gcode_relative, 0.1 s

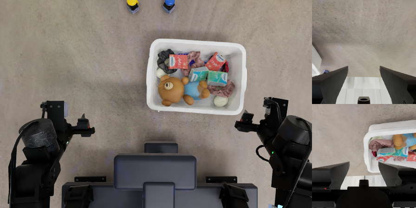R 287 -313 210, 50 -8 -86, 16 99 0, 66. L 276 267 211, 50 1 -86, -2 100 0, 64. Camera 304 16 853, 2 -1 -100, 1 -100 2

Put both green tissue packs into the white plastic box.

M2
